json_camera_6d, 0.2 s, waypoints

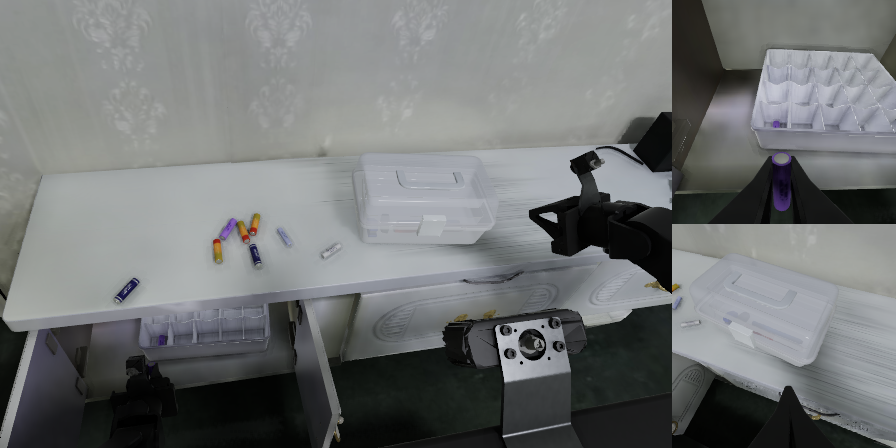R 317 -14 751, -49 -16 85, 85 -32 42, 0. L -347 276 892, -20 -42 88, 98 -7 19, 12. Base. Camera 1022, 12 -67 -73
{"right": {"position": [0.317, -0.014, 0.751], "rotation": [-0.207, -0.932, -0.298, 0.846, -0.324, 0.424], "gripper": 0.000}, "left": {"position": [-0.347, 0.276, 0.892], "rotation": [0.014, -0.904, -0.426, 0.979, -0.074, 0.189], "gripper": 0.012}, "base": [0.000, 0.000, 0.000]}

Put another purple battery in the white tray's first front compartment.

{"right": {"position": [0.319, -0.013, 0.751], "rotation": [-0.204, -0.933, -0.296, 0.846, -0.320, 0.426], "gripper": 0.000}, "left": {"position": [-0.367, 0.237, 0.924], "rotation": [-0.008, -0.908, -0.420, 0.975, -0.101, 0.200], "gripper": 0.000}, "base": [0.000, 0.000, 0.000]}
